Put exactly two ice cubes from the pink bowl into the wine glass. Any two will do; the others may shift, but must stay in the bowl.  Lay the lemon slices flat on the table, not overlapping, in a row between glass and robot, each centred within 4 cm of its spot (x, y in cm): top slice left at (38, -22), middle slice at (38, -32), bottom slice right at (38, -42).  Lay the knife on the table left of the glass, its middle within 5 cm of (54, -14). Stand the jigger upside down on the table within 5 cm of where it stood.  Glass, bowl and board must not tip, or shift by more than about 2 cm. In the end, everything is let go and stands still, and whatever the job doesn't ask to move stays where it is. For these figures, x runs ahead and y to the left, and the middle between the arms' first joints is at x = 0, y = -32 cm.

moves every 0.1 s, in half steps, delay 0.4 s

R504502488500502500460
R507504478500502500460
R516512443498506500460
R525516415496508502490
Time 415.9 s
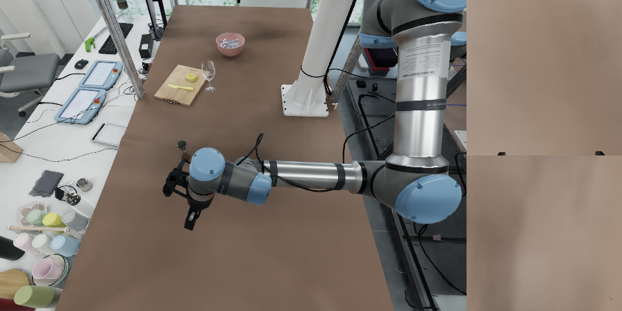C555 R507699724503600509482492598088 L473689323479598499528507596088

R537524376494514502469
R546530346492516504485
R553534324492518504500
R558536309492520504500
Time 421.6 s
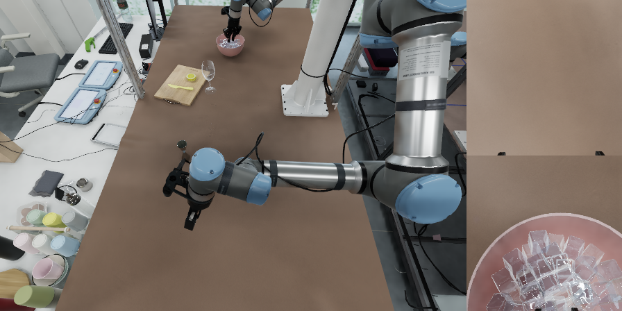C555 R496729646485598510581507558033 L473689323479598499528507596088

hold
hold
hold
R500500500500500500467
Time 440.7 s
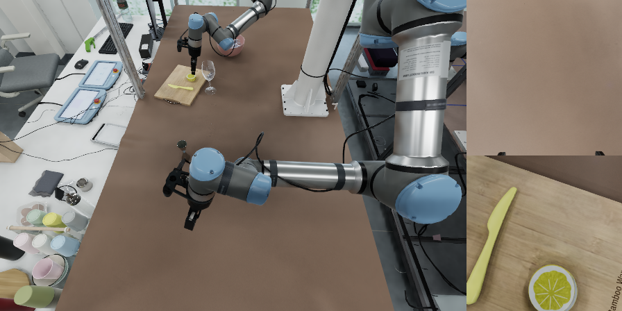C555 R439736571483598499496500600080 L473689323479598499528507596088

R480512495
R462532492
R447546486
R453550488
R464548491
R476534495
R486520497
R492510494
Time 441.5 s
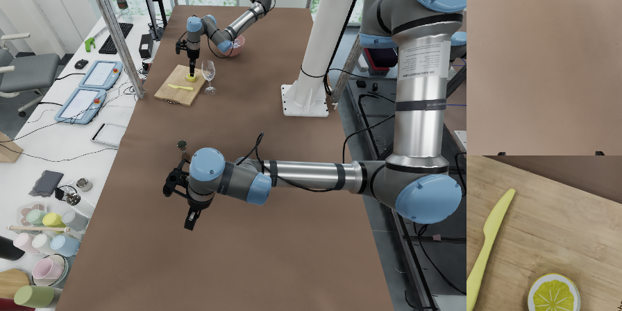C555 R436740571483599499496500600080 L473689323479598499528507596088

R496504494
R498500494
R498498494
R500498496
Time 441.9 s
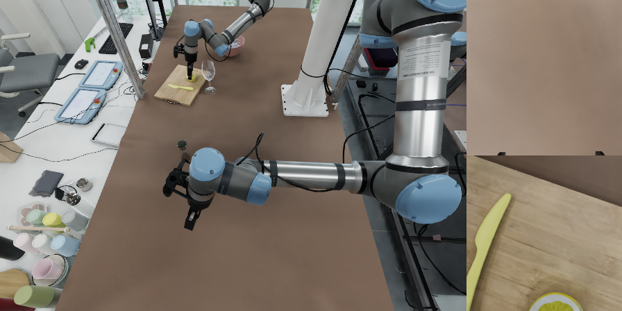C555 R432745571483599499496500600080 L473689323479598499528507596088

hold
hold
hold
hold
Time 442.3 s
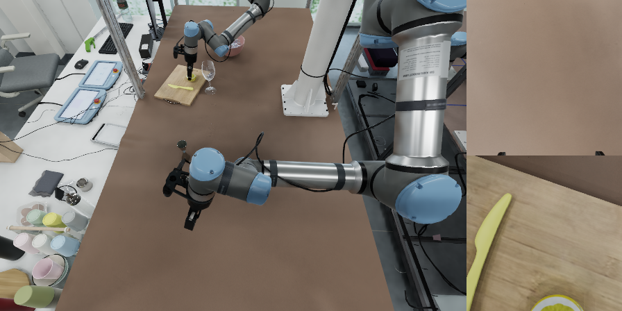C555 R432745570483599499496500600080 L473689323479598499528507596088

R500498500500500500460
R500498500500500500460
R500500500500500500460
hold
R500502502502500500460
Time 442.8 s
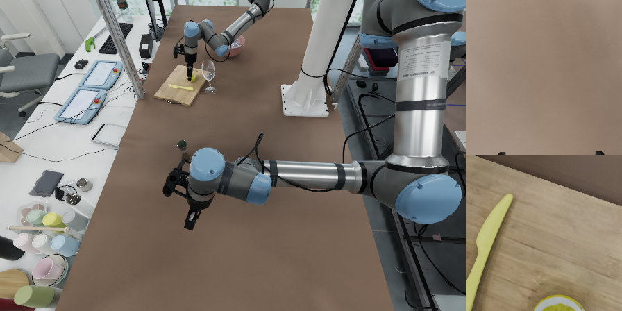C555 R432745570483598499496500600080 L473689323479598499528507596088

R500502502502500500460
R500502502502500500460
R500502502500500500460
hold
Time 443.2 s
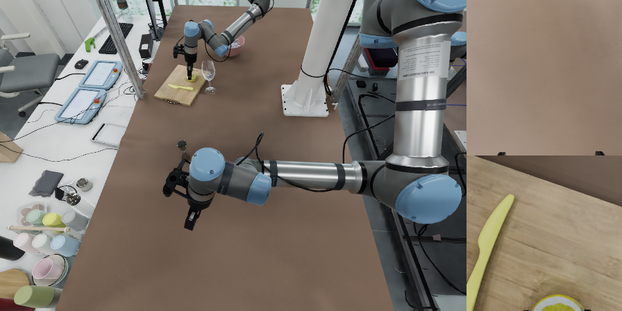C555 R432745570483598499496501600057 L473689323479598499528507596088

hold
hold
hold
hold
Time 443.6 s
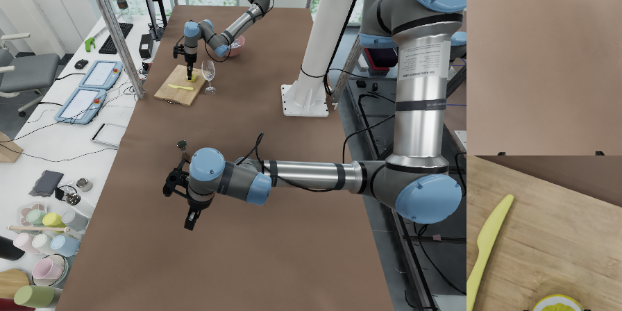C555 R432745570483598499496500600057 L473689323479598499528507596088

hold
hold
hold
R500488502
R500476502
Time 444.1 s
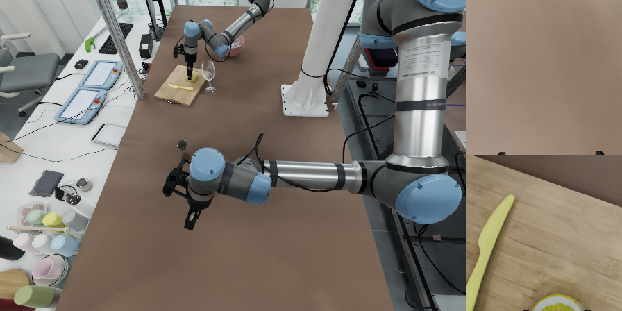C555 R432745570482598499495500600057 L473689323479598499528507596088

R495448486
R487422469
R473412427
R461410383
R456412346
R455420322
R472428305
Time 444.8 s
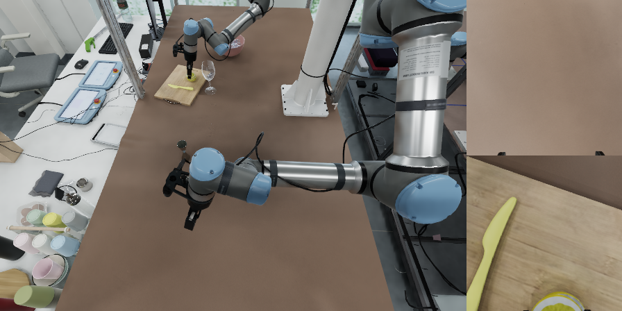C555 R432741569483599499496500600057 L473689323479598499528507596088

R491434292
R532448297
R566460303
R609480327
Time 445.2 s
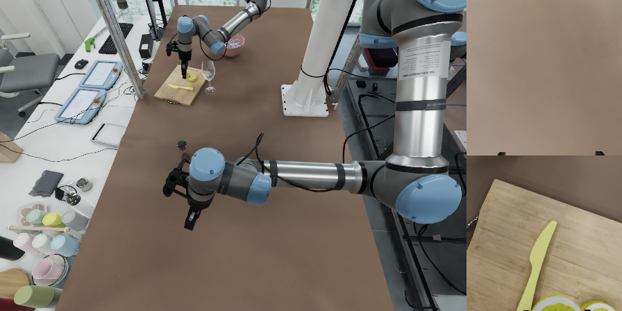C555 R427731553483598499496500600057 L473689323479598499528507596088

R642496350
R669512377
R688520398
R701536428
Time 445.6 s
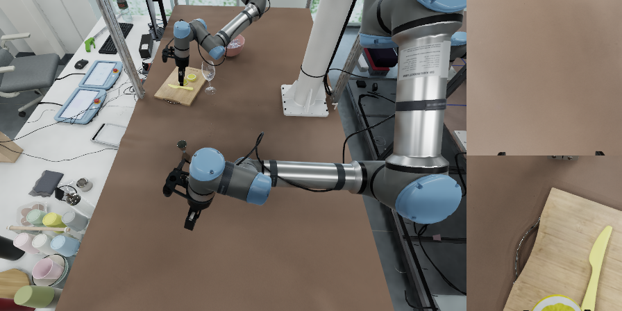C555 R429725529483599499496500600057 L473689323479598499528507596088

R708542445
R711546459
R711550471
R713552477
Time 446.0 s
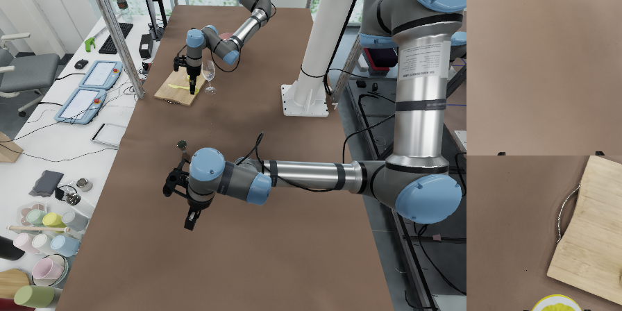C555 R448726513483598499496500600057 L473689323479598499528507596088

R713554481
R704556486
R694556486
R652570490
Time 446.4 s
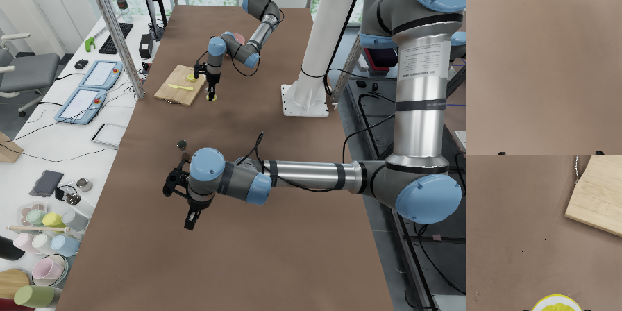C555 R473732507483598499496500600057 L473689323479598499528507596088

R616582493
R572578495
R542570496
R522552499
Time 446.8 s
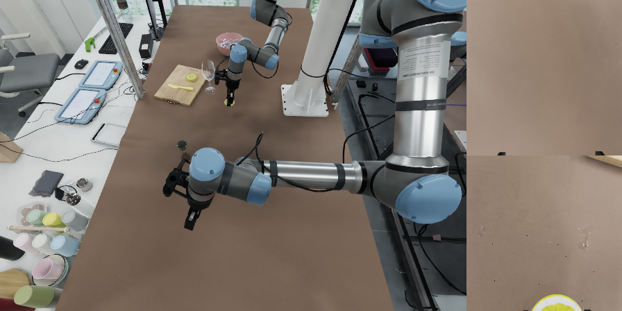C555 R495738505483598499496500600057 L473689323479598499528507596088

R510532500
R504518502
R500508502
hold
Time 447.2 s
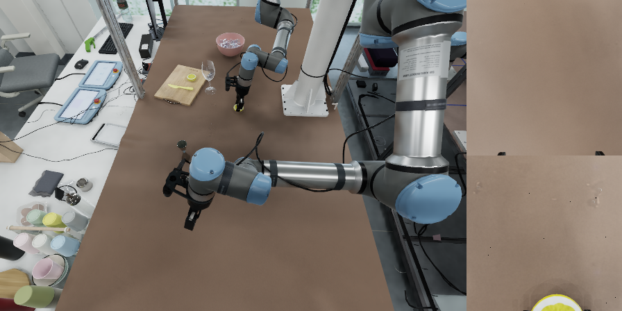C555 R508748504483598499496500600057 L473689323479598499528507596088

hold
hold
hold
hold
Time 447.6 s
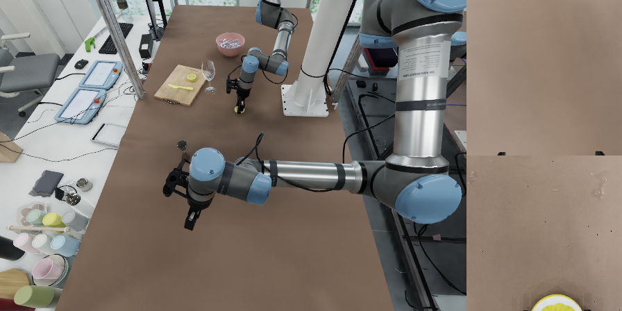C555 R509751504483598499496500600057 L473689323479598499528507596088

R500498500500500500523
R500496498500500500523
R500496498500500500523
R500498498500500500523
R500498498500500500523
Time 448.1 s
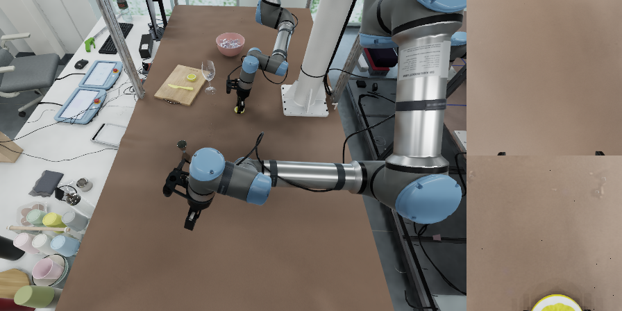C555 R509752504483598499496500600057 L473689323479598499528507596088

R500498498500500500508
hold
hold
hold
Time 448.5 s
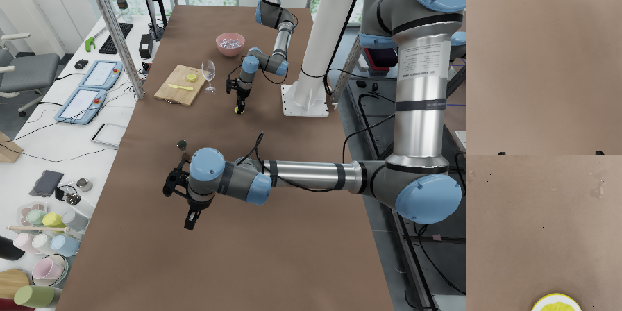C555 R509751504483598499496500600076 L473689323479598499528507596088

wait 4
R498488500
R496474500
R470460501
R444452502
R394450502
R354450504
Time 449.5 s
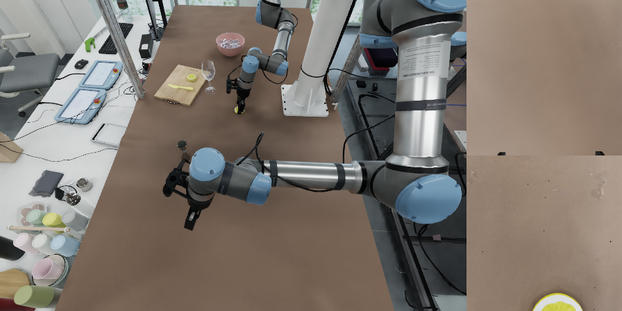C555 R509751504483598499496500600080 L473689323479598499528507596088

R318454505
R296456506
R284454509
R278454511
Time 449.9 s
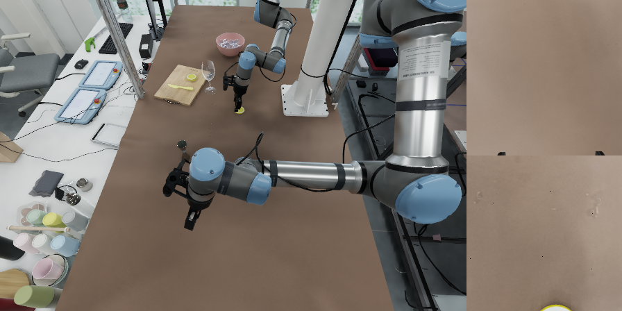C555 R503745504483598499496500600080 L473689323479598499528507596088

R275454519
R275454527
R278456547
R282458563
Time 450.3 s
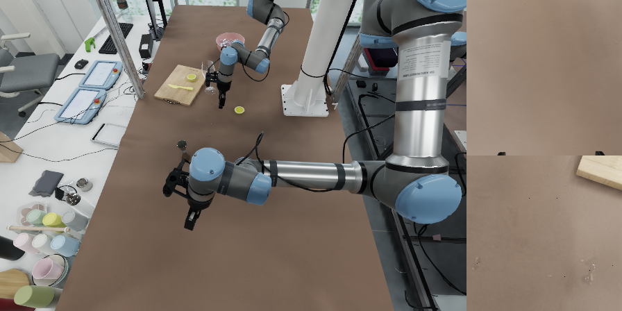C555 R480740504483598499496500600080 L473689323479598499528507596088

R300462596
R317466622
R364476660
R404486688
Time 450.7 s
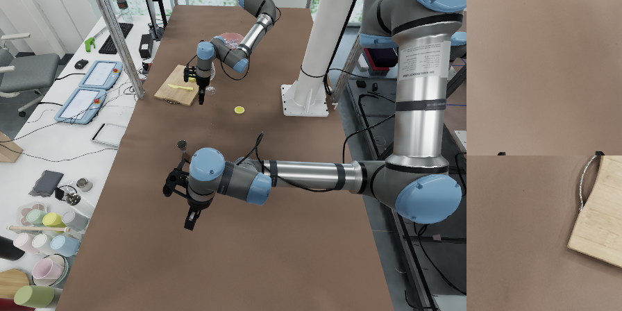C555 R453735507483598499496500600080 L473689323479598499528507596088

R458498706
R501512720
R539518721
R565522720
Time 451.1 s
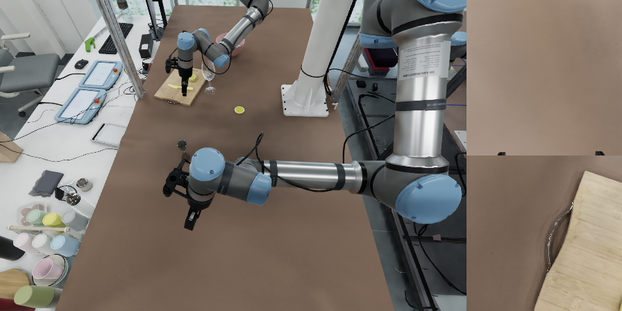C555 R431731520483598499496500600080 L473689323479598499528507596088

R574524697
R575524675
R559528630
R542534590
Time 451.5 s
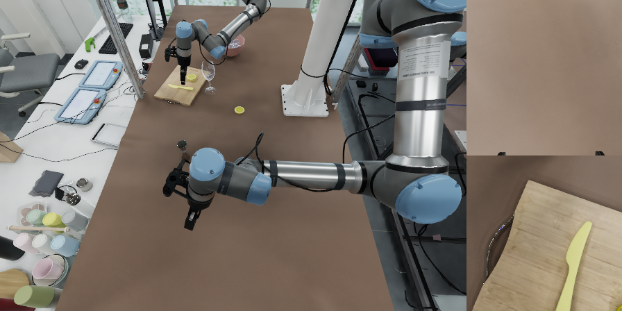C555 R429731545483598499495500600080 L473689323479598499528507596088

R526528557
R513522531
R509514518
R504510510
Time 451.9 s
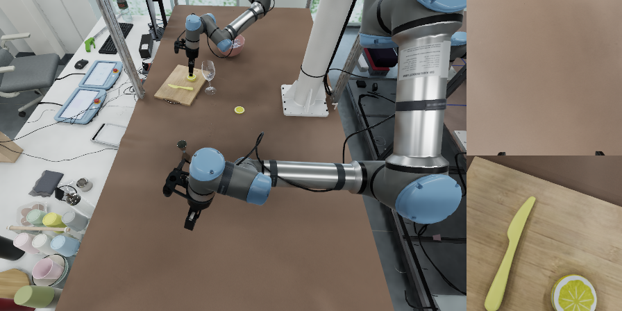C555 R437734566483598499496500600080 L473689323479598499528507596088

R504508506
R504506504
R502504502
R502504502
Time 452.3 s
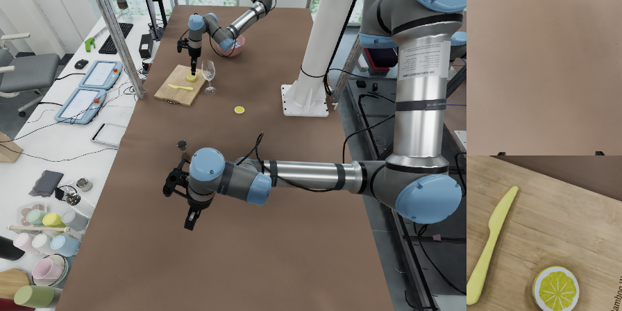C555 R439736571483598499496500600080 L473689323479598499528507596088

hold
hold
hold
hold
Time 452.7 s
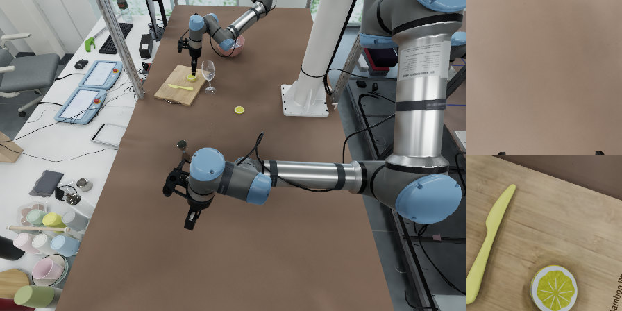C555 R439737571483598499496500600080 L473689323479598499528507596088

R490506498
R478514499
R462534498
R446548494
R452552496
R462552498
R476536499
R486522499
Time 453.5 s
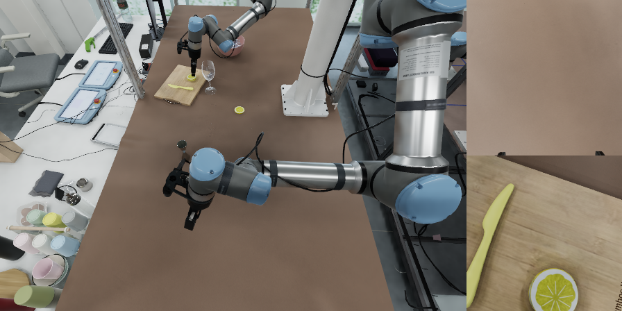C555 R438740571483599499496500600080 L473689323479598499528507596088

R492512498
R496504496
R498502496
R498498496
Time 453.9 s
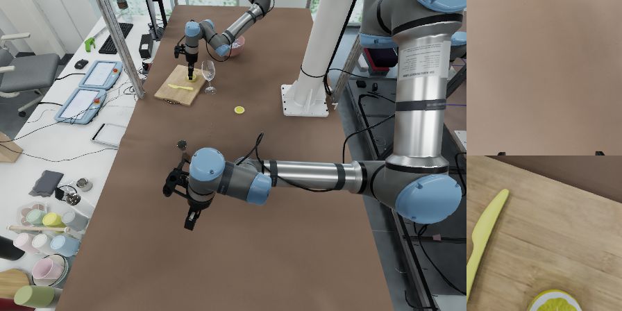C555 R433746571483599499496500600080 L473689323479598499528507596088

hold
hold
hold
hold
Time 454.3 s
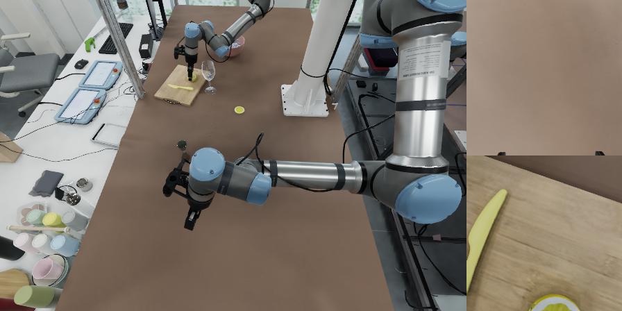C555 R432747571483598499496500600080 L473689323479598499528507596088

hold
R500500502500500500460
R500500500500500500460
R500500500500500500460
hold
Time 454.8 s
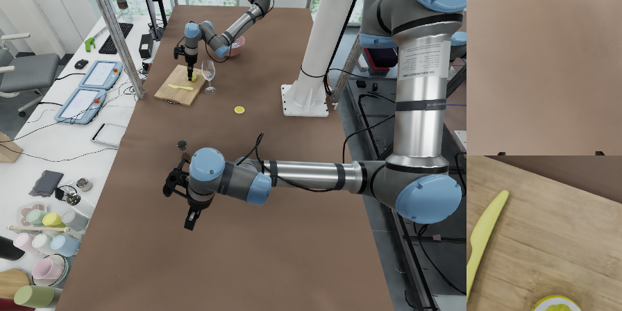C555 R432747571483598499496500600080 L473689323479598499528507596088

R500500502500500500460
R500500502500500500460
R500500502500500500460
R500500502500500500460
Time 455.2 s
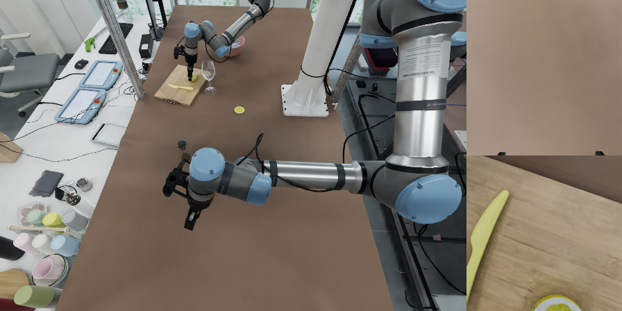C555 R432747571483598499496500600063 L473689323479598499528507596088

hold
hold
hold
hold
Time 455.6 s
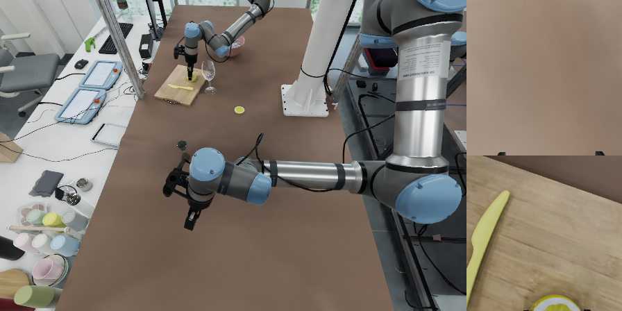C555 R432747571483598499496500600056 L473689323479598499528507596088

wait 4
R500486500
R500472500
R514444511
R529420523
R568410549
R603408572
R640410582
R668414587
R689428560
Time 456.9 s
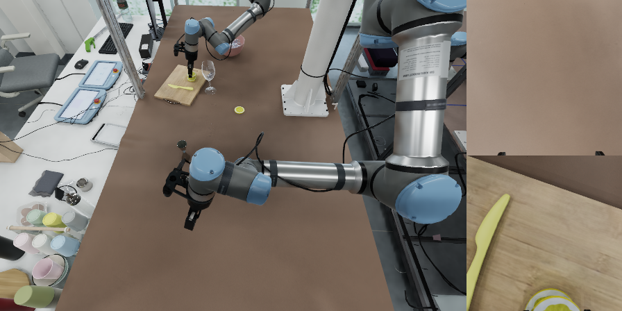C555 R433741572483598499496500600056 L473689323479598499528507596088

R705442532
R705468480
R700488436
R684512392
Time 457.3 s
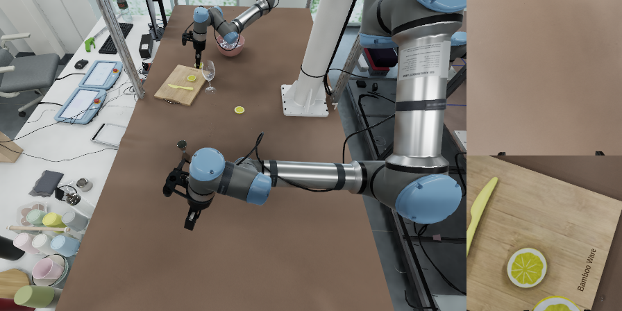C555 R448730581483598499496500600056 L473689323479598499528507596088

R668528361
R652542340
R639552324
R626556313
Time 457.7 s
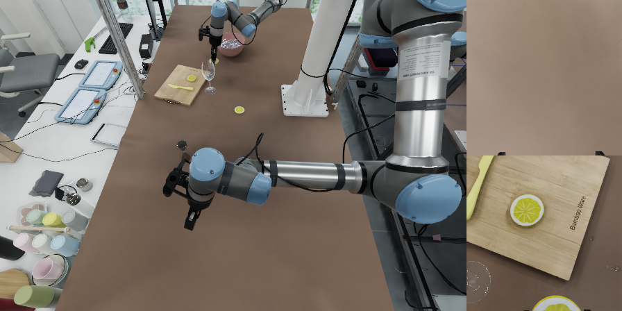C555 R472725581483598499496500600056 L473689323479598499528507596088

R618562307
R610566311
R604568314
R584582348
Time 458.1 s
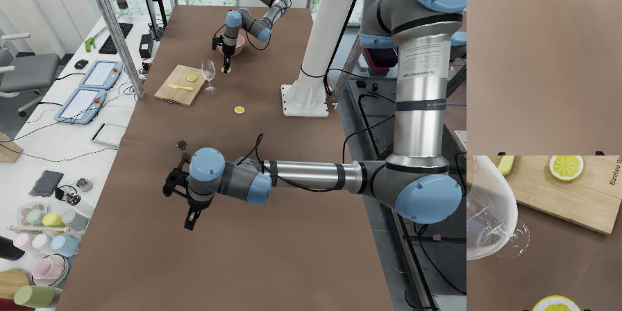C555 R490730563483598499496500600056 L473689323479598499528507596088

R565594383
R543590422
R526580453
R515556473
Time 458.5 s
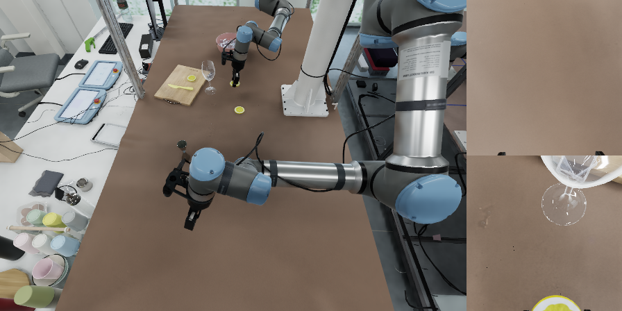C555 R503738541483598499496500600056 L473689323479598499528507596088

R509536486
R506520492
R506510494
R504504496
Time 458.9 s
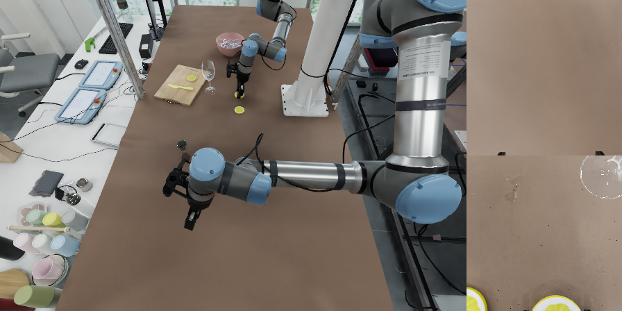C555 R509748531483598499496500600056 L473689323479598499528507596088

R502500496
hold
hold
hold
